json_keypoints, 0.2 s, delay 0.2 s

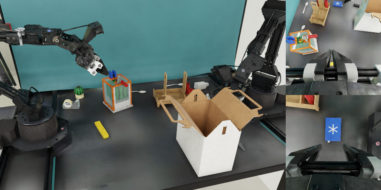R -7 -262 56, 50 0 -87, 2 -100 1, 58. L 22 204 253, 11 -70 -71, -99 -15 0, 0. Camera -811 277 627, 84 -21 -49, -24 -97 0
{"right": {"points": [-66.2, -262.8, 160.6, -7.3, -223.1, 56.2, -6.0, -301.5, 56.6]}, "left": {"points": [8.8, 288.1, 337.5, 11.9, 202.6, 252.7, 31.6, 205.6, 252.7]}}

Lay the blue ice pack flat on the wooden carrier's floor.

{"right": {"points": [-64.6, -266.3, 156.7, -3.9, -228.8, 52.3, -3.5, -308.5, 54.3]}, "left": {"points": [8.8, 287.9, 337.7, 11.7, 202.5, 252.9, 31.4, 205.5, 252.8]}}
